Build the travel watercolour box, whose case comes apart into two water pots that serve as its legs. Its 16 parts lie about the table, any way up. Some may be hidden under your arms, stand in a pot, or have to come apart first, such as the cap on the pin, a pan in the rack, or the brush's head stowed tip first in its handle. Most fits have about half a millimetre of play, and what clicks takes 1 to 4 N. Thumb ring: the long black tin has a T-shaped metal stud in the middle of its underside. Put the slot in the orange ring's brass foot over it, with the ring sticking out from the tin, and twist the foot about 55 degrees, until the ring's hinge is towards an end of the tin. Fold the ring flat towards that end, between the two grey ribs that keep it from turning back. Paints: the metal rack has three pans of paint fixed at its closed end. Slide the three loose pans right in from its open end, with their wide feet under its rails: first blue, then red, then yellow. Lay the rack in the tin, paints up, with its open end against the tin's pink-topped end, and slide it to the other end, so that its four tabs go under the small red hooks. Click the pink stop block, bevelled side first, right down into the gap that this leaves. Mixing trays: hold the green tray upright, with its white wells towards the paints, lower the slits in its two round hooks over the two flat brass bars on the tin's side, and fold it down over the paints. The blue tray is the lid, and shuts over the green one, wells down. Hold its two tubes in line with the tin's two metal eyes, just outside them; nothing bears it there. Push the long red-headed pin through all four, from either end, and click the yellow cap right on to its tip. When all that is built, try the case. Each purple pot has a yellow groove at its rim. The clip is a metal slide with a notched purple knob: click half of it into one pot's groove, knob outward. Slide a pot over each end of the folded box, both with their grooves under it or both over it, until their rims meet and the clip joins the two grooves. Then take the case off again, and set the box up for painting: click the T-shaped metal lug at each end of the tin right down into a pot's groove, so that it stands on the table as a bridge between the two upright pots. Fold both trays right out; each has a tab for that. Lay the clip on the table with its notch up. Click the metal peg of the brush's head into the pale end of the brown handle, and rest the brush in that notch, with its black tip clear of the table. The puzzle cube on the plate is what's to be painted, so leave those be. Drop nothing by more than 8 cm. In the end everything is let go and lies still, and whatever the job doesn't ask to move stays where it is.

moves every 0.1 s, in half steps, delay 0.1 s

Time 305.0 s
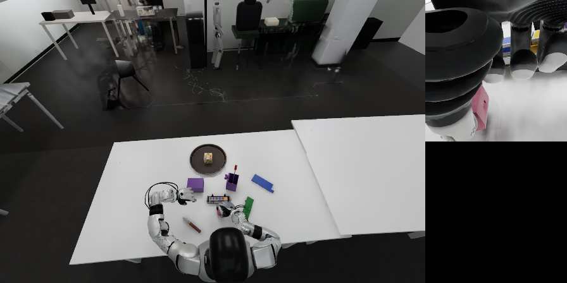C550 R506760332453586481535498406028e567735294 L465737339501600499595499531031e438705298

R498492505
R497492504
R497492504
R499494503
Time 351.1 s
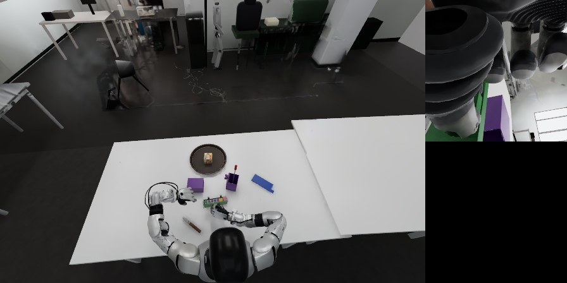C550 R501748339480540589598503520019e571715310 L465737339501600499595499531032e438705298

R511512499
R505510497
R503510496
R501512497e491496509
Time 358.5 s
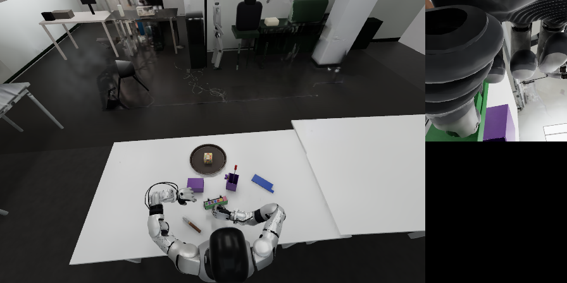C550 R503748337474543586596500529019e568705316 L465737339501600499595499531033e438705298

R505504502e490494507
R505506502
R503506501
R500506500
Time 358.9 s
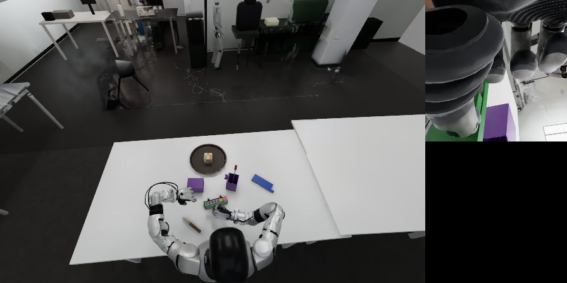C550 R503748337473543586596501529019e567705317 L465737339501600499595499531033e438705298

R500508500
R502506499
R502504499
hold
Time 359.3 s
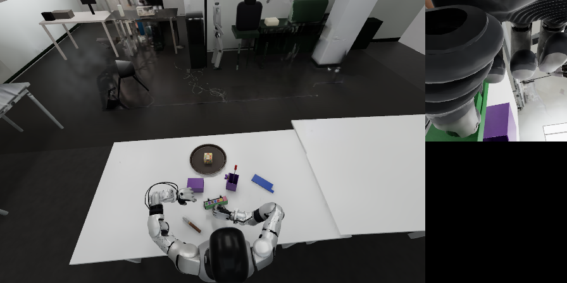C550 R503749338474542587596500529019e566705317 L465737339501600499595499531033e438705298

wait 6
R500504500
R501504502
R501506502
R500504500
R499504498
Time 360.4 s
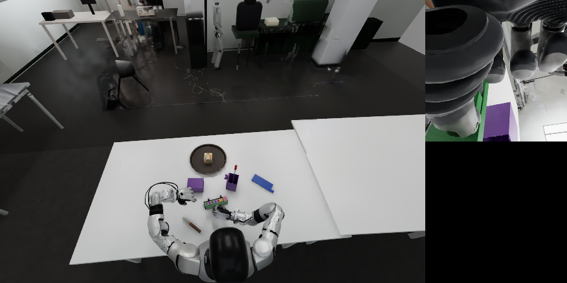C550 R503749338474543587596500529019e566706317 L465737339501600499595499531033e438705298

R497502499
R498502501
hold
hold
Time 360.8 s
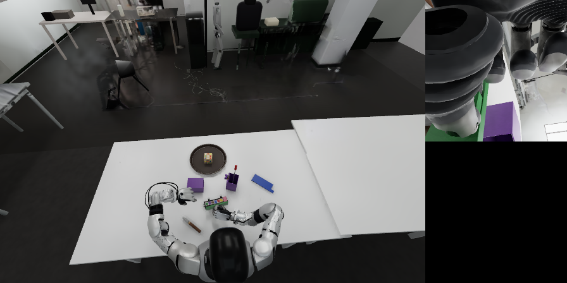C550 R504750337474543586596500528019e566706317 L465737339501600499595499531033e438705298

hold
hold
R497498504496500500490
R498496505488500499490
R495494509478500495490
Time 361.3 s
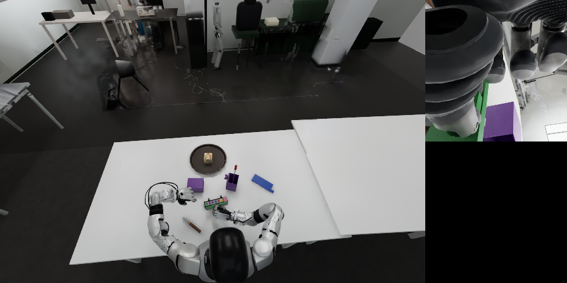C550 R503751338474545586596500529019e566705317 L465737339501600499595499531033e438705298

R496494511470500493490
R495494513464502491490
R496494515460502491490
R495496516457502490490
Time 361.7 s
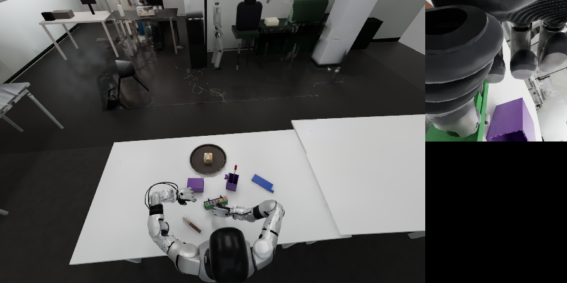C550 R503750340476560577596501529019e565700318 L465737339501600499595499531033e438705298

R495498518457502490490
R496502515454502489490
R497506513454500487490
R499512512452502488490
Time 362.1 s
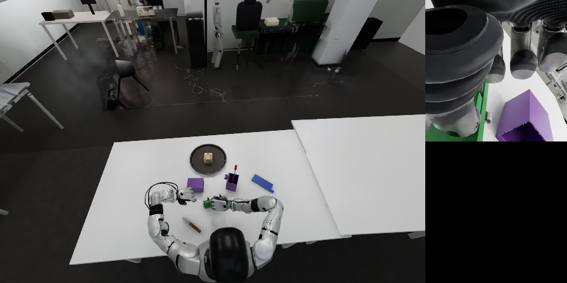C550 R501748344480577561596503529019e562693319 L465737339501600499595499531033e438705298

R503516510451502486490
R504520509450504485490
R507524505451502482490
R508528503451502482490
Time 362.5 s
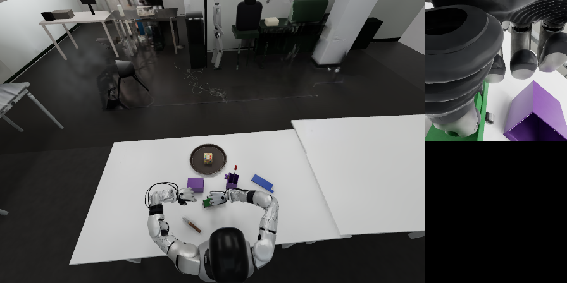C550 R500746348483590541596505528019e556690321 L465737339501600499595499531033e438705298

R509532500449502483490
R511536495454502483490
R513538491458500483490
R515540486463500485490
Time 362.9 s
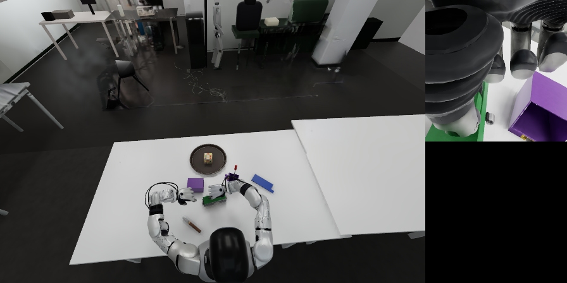C550 R499745352487597521596507526019e546692323 L465737339501600499595499531033e438705298

R515542481467500483490
R517540476477498485514
R519540475483498484513
R500500500500500500508
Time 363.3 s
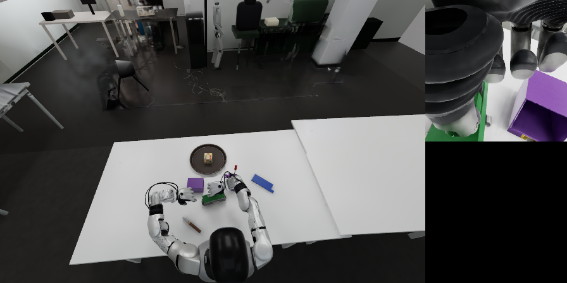C550 R498746352488599511596509526022e536699322 L465737339501600499595499531033e438705298

R500500500500500500500
hold
R499502494
R500494504
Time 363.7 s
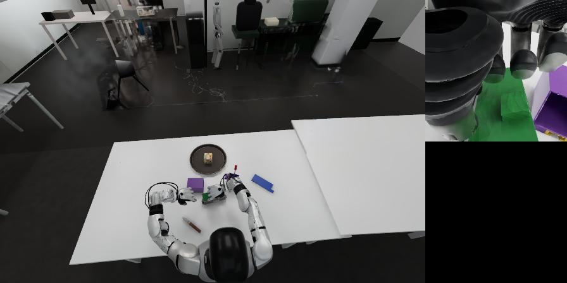C550 R498749349490599507596508527025e536700322 L465737339501600499595499531033e438705298

R499492507
R497490508
R497490508
R499492507
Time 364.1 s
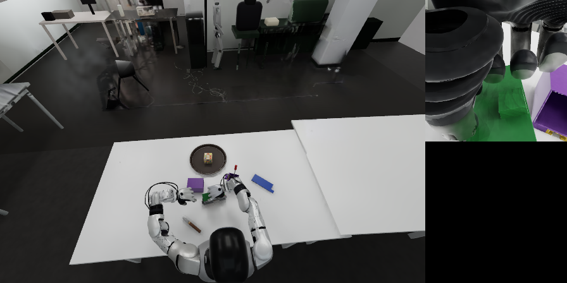C550 R498749349490599507596508527025e537700322 L465737339501600499595499531033e438705298

R500494504
R500496504
hold
hold
